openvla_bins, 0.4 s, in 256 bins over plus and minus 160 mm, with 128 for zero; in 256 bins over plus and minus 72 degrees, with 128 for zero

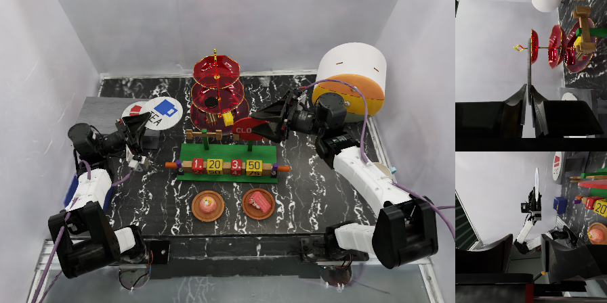R 79 -82 780, -92 -27 27, 8 57 82, 54. L -235 -96 856, 87 -43 24, 3 54 84, 4. Camera 940, -2 -51 -86

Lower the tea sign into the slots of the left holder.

127 128 130 128 129 128 148 209 115 102 126 139 144 0
